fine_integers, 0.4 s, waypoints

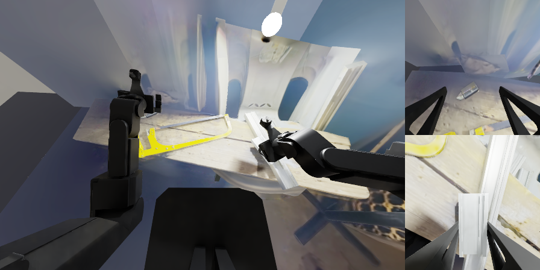R 407 -218 45, 32 2 -95, 43 -89 13, 49. L 598 265 124, 83 9 -55, 0 -99 -16, 99. Base. Camera 217 24 484, 50 2 -87, 0 -100 -2
40658,-21777,4477,29605,7056,4951,4853,59840,26530,12435,-26448,1156,-14005,9902,0,0,0

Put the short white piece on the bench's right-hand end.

41874,-22719,7284,30982,6831,5311,568,59883,26619,12440,-26476,1154,-14059,9884,-9,-11,3
